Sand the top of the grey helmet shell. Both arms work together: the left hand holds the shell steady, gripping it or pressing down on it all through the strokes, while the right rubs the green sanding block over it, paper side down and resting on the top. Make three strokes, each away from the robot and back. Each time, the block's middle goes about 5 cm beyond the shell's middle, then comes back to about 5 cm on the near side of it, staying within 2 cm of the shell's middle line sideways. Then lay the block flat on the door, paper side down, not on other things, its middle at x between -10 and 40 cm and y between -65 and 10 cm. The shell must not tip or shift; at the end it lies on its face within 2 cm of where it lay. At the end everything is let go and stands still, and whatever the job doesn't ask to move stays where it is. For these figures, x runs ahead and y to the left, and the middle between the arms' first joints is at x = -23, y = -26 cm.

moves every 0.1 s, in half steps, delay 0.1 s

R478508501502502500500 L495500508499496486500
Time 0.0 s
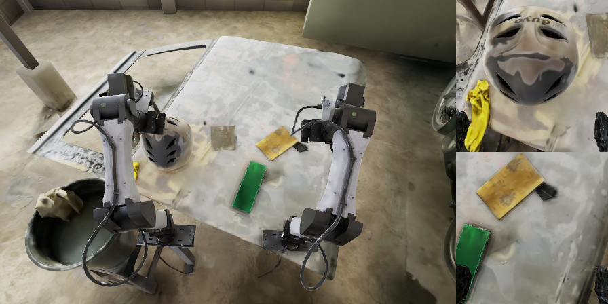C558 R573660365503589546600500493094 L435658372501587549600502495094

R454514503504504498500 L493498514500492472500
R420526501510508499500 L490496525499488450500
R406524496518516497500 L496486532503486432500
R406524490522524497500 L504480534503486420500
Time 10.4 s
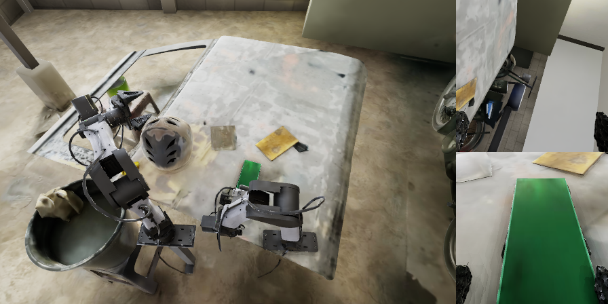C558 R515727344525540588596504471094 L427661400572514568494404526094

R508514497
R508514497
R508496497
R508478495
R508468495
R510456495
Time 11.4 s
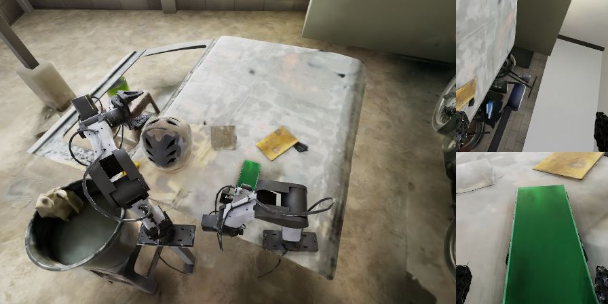C558 R515723343523541588595509471094 L427660400572514568494404526094

R510484497495500490500
R510484497495500490500
R506486496497500492500
R506490496497500492500
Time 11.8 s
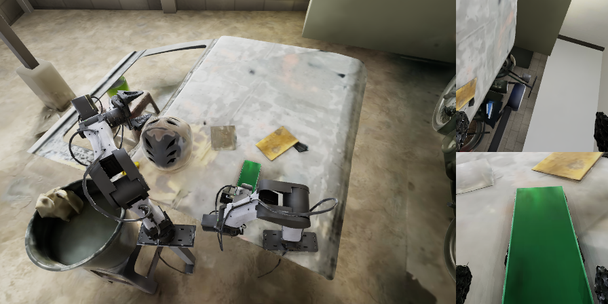C558 R516722343524541588595508470094 L427660400572514568494404526094

R506496498499500492500
R506498498
hold
hold
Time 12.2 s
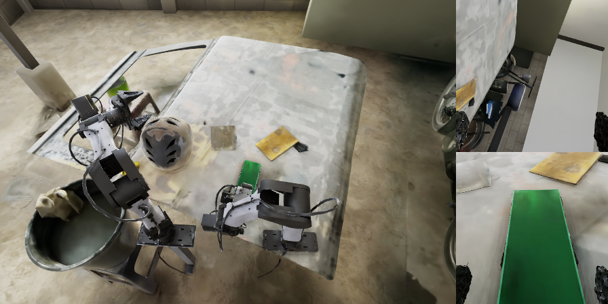C558 R517721343526541587595504470094 L427661400572514568494404526094

hold
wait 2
R504510498498498496500
R508518497497496490500
R508530497497496490500
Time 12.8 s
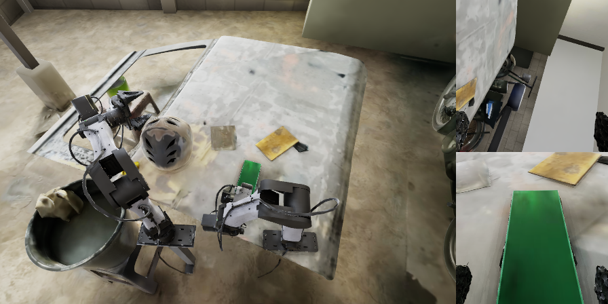C558 R517721343526541587595503470094 L427661400572514568494404526094

R508542499499498492500
R508552499498498494500
R508556499
R506554498
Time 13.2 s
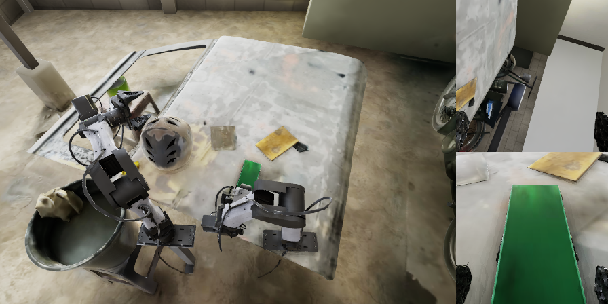C558 R517726343527541587596501471094 L427661400572514568494404526094

R504552498
R506542498
R508532497
R508522497
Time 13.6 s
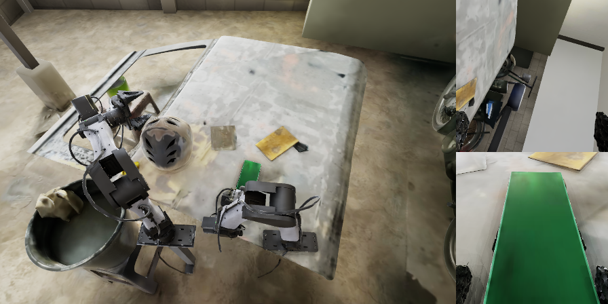C558 R516729343526541587596502471094 L427661400572514568494404526094

R510520497
R510520497
R510520497
R508516497
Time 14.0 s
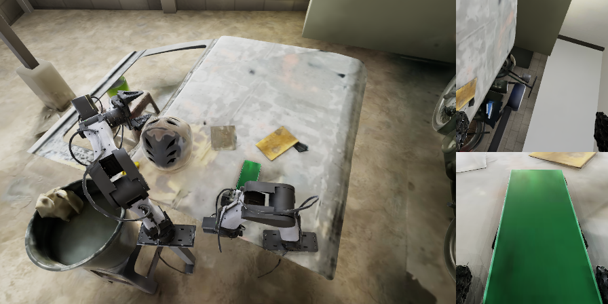C558 R517730343526541587596501471094 L427661400572514568494404526094

R504510498
hold
hold
hold
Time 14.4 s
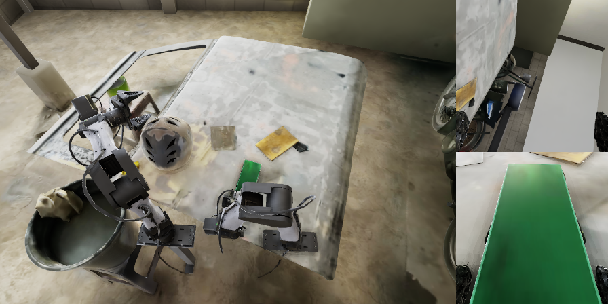C558 R517732343526541587596501471094 L427661400572514568494404526094

hold
hold
R502498500500500498466
R502498500500500498466
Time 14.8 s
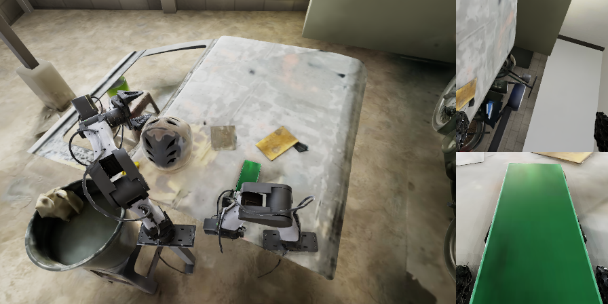C558 R518732342526541587596499471079 L427661400572514568494404526094

R500498500500500500482
R500498500500500500487
R500498500500500498487
R500498500500500498487
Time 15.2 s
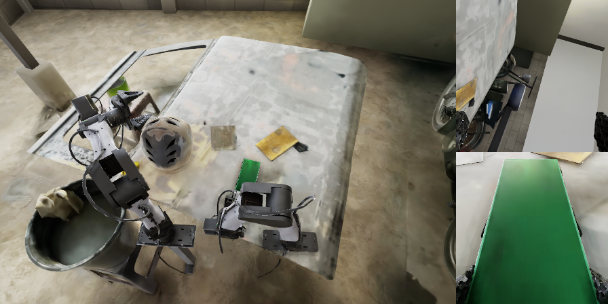C558 R517732342526541587596500471074 L427661400572514568494404526094

R500470502 L500516500
R500440502 L500534500
R495388508500486502490 L500550500
R485342515503472508490 L502566498
R476318524505456510490 L502564496
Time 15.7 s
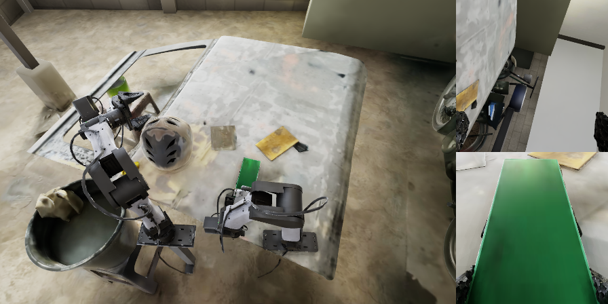C558 R515721342518545587597506476074 L426664401572514568495403525094

R480322533506450500490 L502554496
R469336546508446495490 L505552492490498497500
R444344552508442497490 L507558488484498497500
R414348560508438503490 L509584483468494494500
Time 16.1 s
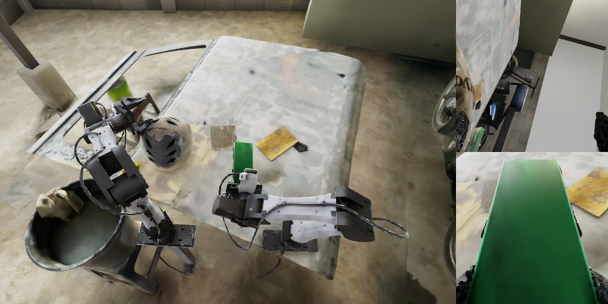C558 R514698347497547588600507499074 L426669401572514568496403525094

R385338567509436513490 L512610475455492489500
R357336575510432525490 L514630467445490486500
R342338578512432533490 L517652461433488484500
R327364577514438533490 L519682455419484479500
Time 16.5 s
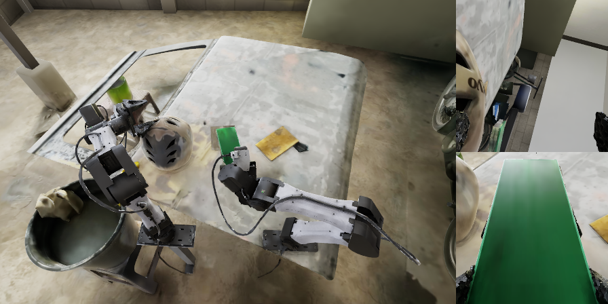C558 R499683360473553580596506528074 L427672400572516568497403525093

R315378570516444535490 L521712449403480476500
R326394551518460537490 L524740441391478475500
R345402536520474537490 L526770434378474472500
R394398523521488540490 L529762432379476474500
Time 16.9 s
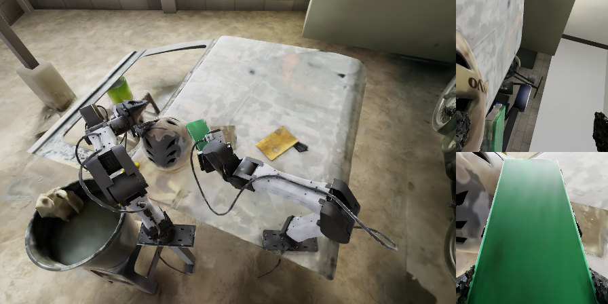C558 R480683366461557572590508543074 L427672400572515568497403525092

R427394517523492540490 L529760432379476474500
R445396512521492540490 L531760432379476476500
R449398513519492539490 L531760432379478476500
R451400511520492537490 L531760432381478476500
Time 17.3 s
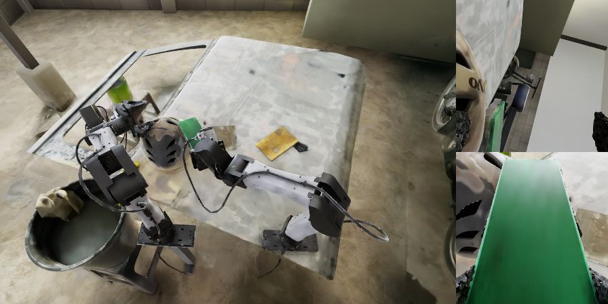C558 R477682367460555573590508543074 L426672400572515568495403525092

R453400511520494537490 L531758432381478476500
R457406511518494535490 L531758432381478476500
R469422514516498529490 L531760432381478478500
R483444513513500521490 L531758432381478478500
